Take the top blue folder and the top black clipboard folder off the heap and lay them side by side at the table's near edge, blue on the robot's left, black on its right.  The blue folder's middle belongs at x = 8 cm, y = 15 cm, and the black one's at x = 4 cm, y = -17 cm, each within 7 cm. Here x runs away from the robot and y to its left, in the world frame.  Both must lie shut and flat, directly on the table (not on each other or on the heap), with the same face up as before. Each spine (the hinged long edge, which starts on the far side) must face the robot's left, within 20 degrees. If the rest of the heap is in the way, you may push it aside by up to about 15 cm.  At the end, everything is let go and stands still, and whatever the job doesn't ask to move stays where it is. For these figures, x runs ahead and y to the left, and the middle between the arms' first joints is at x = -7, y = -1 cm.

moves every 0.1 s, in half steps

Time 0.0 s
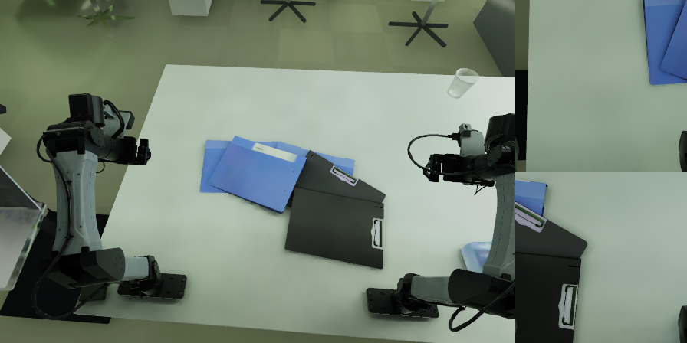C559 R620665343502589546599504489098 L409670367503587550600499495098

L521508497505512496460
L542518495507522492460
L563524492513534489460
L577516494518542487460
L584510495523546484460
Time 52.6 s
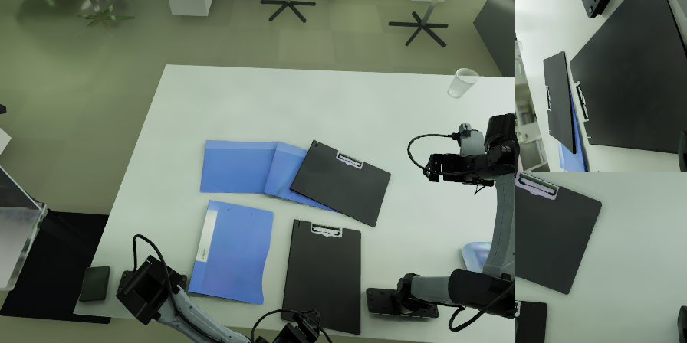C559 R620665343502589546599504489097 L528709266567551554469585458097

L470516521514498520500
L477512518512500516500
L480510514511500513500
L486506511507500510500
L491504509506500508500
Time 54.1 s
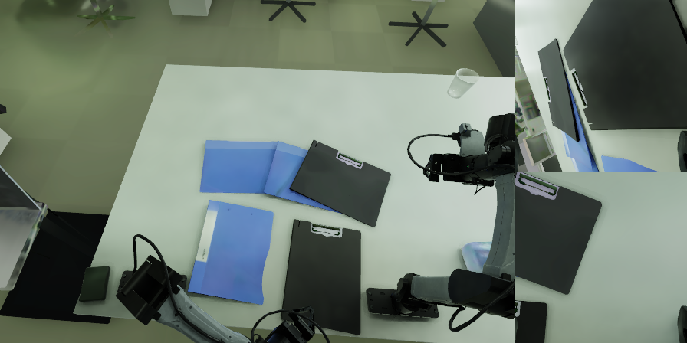C559 R620665343502589546599504489097 L524711268562554557462584462097

hold
hold
hold
hold
hold
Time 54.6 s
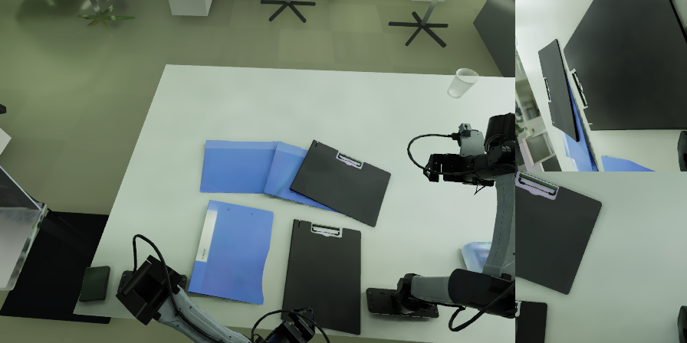C559 R620665343502589546599504489097 L524711268562554557462584462097

done
